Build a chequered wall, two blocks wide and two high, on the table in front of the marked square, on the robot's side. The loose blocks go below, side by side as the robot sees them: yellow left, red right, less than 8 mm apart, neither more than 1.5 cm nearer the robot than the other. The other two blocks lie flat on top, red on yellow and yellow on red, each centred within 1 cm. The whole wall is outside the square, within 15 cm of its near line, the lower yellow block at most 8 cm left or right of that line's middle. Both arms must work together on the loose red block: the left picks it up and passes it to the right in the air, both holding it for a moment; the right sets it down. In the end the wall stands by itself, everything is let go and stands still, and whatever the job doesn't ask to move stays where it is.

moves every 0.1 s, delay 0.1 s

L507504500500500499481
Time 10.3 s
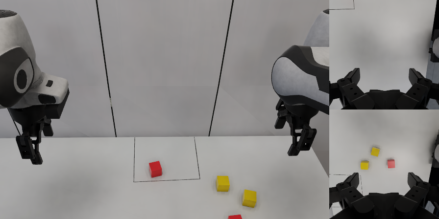C540 R578632376498600501505501400085e584551255 L428633367499600498503498400085e434549250

L514508499500500498481
L525514499500499497484
L530516499501499497494
L532517500501499497500
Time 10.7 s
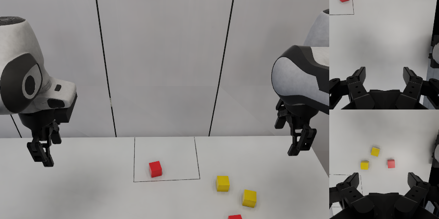C540 R578632376498600501505501400085e584551255 L437638367503600499504499400066e434549251

L532517500500499496500
L531518500500499496500
L531517500501499496500
L531517499501499497500
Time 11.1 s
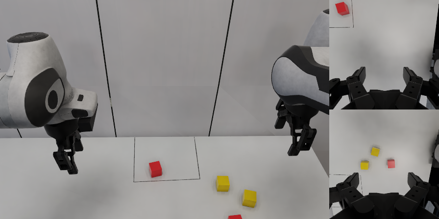C540 R578632376498600501505501400085e584551255 L450645367508600500505499400066e432547253

L531517499500499496500
L532518500500500496500
L531518500500500496500
L531517499501499497500
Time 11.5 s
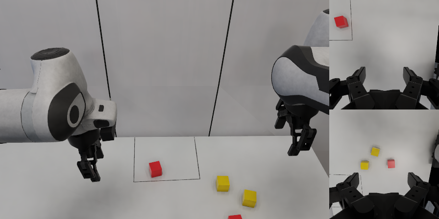C540 R578632376498600501505501400085e584551255 L461651366513599500505499400066e432546257

L531516499501499496500
L532517499501499496500
L532517499500499496500
L532517499500499497500
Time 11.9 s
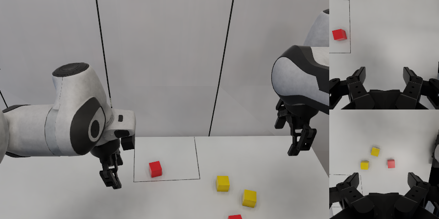C540 R578632376498600501505501400085e584551255 L473658366518598501506500400066e432544263

L532517499500499496500
L531517500500499496500
L531517500500499496500
L532517500501499496500
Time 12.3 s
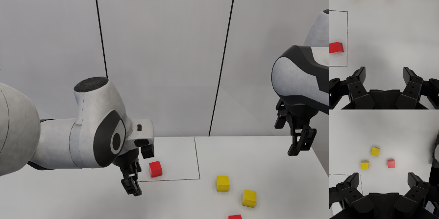C540 R578632376498600501505501400085e584551255 L486665366523597501507500400066e434542273

L532516499501499496500
L531517498500499496500
L531517499500499496500
L532517500501500496500
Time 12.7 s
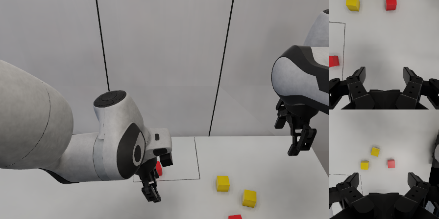C540 R578632376498600501505501400085e584551255 L500672365529596502509500400066e439541285

L532517499501500496500
L532517499500499496500
L531517500500499496500
L532517500501499496500
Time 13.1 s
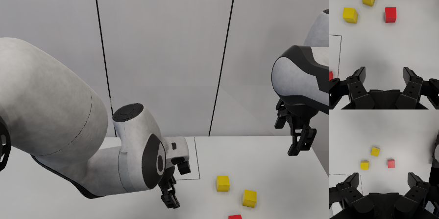C540 R578632376498600501505501400085e584551255 L513679365534594503510500400066e445542297

L532517499501499496500
L532517499500500496500
L531517500500500496500
L531517501501499496500
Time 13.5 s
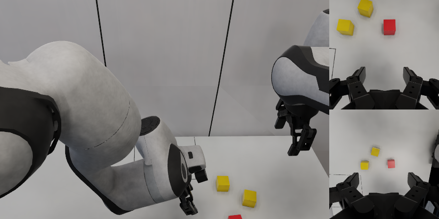C540 R578632376498600501505501400085e584551255 L526686365539592504510500401066e454546307

L531518498501499497500
L532518498500499497500
L532517500500499496500
L531516501501499496500
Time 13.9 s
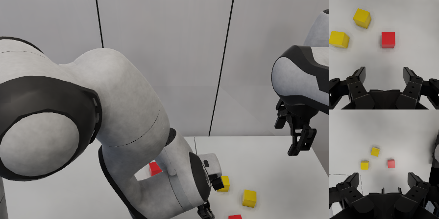C540 R578632376498600501505501400085e584551255 L537692364542591505512500401066e460552316

L528516499501499496500
L518510500e506515522
L515508501
L514507501500500498500
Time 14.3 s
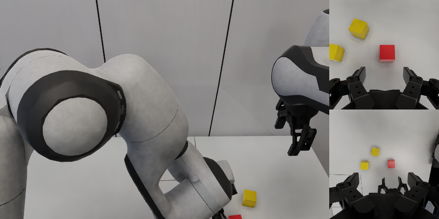C540 R578632376498600501505501400085e584551255 L547698364546589506513500401066e465559326

L517509498e505517521
L513509500
L507505501500500499500
L507502499
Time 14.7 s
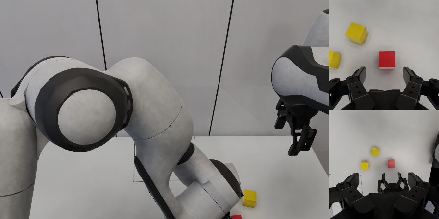C540 R578632376498600501505501400085e584551255 L552701364548588506512500401066e466564333

L507503499500499499500
L507505500
L507505500500500499500e511505497
L507504500e514502491
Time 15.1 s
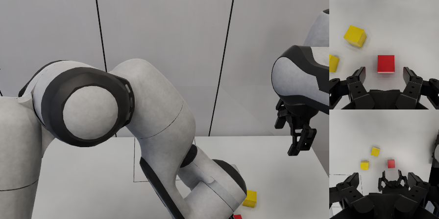C540 R578632376498600501505501400085e584551255 L554702364548587506513500401066e468567335

L507502499
L503501499
L499502501
hold
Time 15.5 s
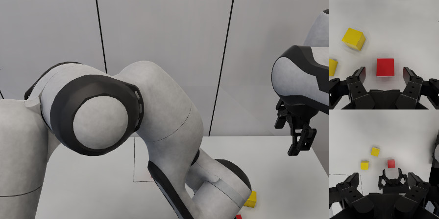C540 R578632376498600501505501400085e584551255 L556703364549587507513500401066e470567333

hold
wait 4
L500507499e510502493
L500514497e517504490
L502523497
